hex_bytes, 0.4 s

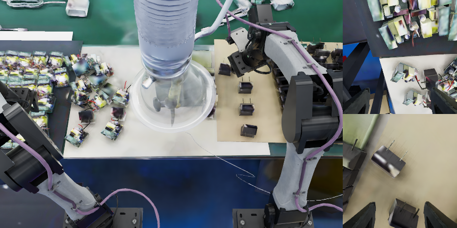R 214 828 537, -12 96 27, 89 -1 45, 50. L -371 771 330, 16 99 -3, 9 2 100, 60. Camera 909, 0 91 41, 100 0 0

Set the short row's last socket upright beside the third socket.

9988138AF98A75E2007499C37EBA077426E154E569
